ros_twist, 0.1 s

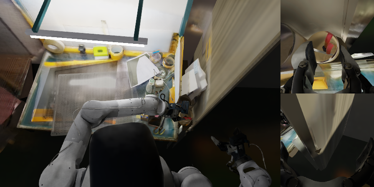R 250 -449 206, 91 35 -25, 35 -94 -2, 126. L 368 -290 83, -3 -84 -54, -99 12 -12, 42. Camera 17 -46 1160, 41 2 -91, 3 -100 0

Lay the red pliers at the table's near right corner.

right_twist: {linear: {x: 0.000, y: 0.000, z: 0.000}, angular: {x: 0.00, y: 0.00, z: 0.00}}
right_gripper: {position: 0.126}
left_twist: {linear: {x: 0.002, y: -0.011, z: -0.010}, angular: {x: -0.02, y: 0.06, z: 0.03}}
left_gripper: {position: 0.041}
